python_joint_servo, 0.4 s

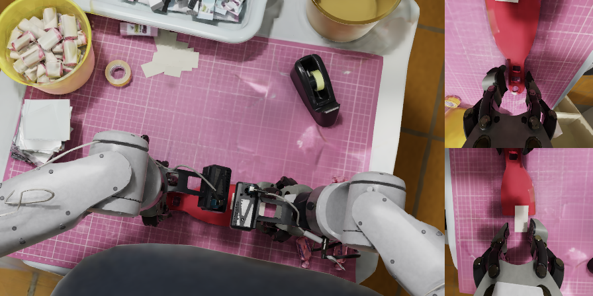R joints -52 -51 19 -90 -64 -39 28, 291 -27 19, -5 62 -79, 100 8 0, 41. L joints 66 -55 -35 -104 62 -32 -69, 269 121 26, 2 -19 -98, -99 -11 0, 36. Camera 190 8 1052, 18 4 -98, 23 -97 0
right.servo_j([-0.905, -0.896, 0.335, -1.574, -1.110, -0.672, 0.484])
right.gripper.move(0.041)
left.servo_j([1.154, -0.953, -0.606, -1.808, 1.088, -0.554, -1.207])
left.gripper.move(0.036)

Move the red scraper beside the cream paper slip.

right.servo_j([-0.917, -0.817, 0.339, -1.685, -1.048, -0.603, 0.551])
right.gripper.move(0.042)
left.servo_j([1.153, -0.950, -0.603, -1.808, 1.088, -0.551, -1.205])
left.gripper.move(0.000)
